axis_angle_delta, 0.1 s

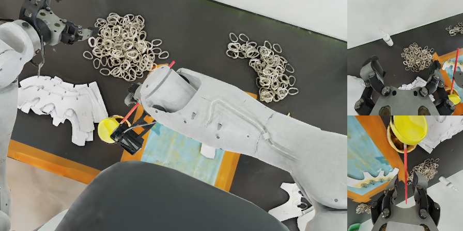R 335 159 104, 0 35 -94, 25 91 34, 37. L 453 362 208, 77 -18 -61, -24 -97 -2, 120. Camera 181 7 1038, 16 7 -98, 38 -92 0

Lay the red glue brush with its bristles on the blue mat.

right position: 0.2 0.3 -1.1; rotation: -0.81 -0.55 0.20 0.3; gripper: 3.7
